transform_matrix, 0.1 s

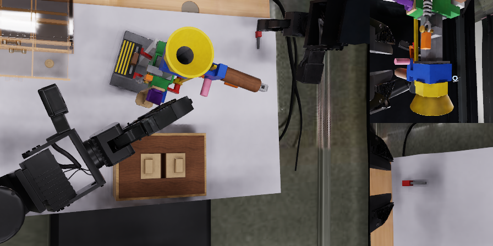R 576 -290 90, 26 0 -97, -1 100 0, 39. L 346 26 308, 49 -87 2, -4 0 100, 28. Camera 292 202 876, 4 -30 -95, -1 -95 30
right matrix: -0.966 -0.009 0.259 0.576 -0.009 1.000 0.002 -0.290 -0.259 0.000 -0.966 0.090; gripper: 0.039
left matrix: 0.873 -0.041 0.485 0.346 0.485 -0.002 -0.874 0.026 0.037 0.999 0.018 0.308; gripper: 0.028

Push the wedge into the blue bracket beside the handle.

right matrix: -0.967 -0.011 0.256 0.570 -0.010 1.000 0.004 -0.289 -0.256 0.002 -0.967 0.067
left matrix: 0.873 -0.041 0.486 0.345 0.486 -0.003 -0.874 0.026 0.037 0.999 0.018 0.308; gripper: 0.027
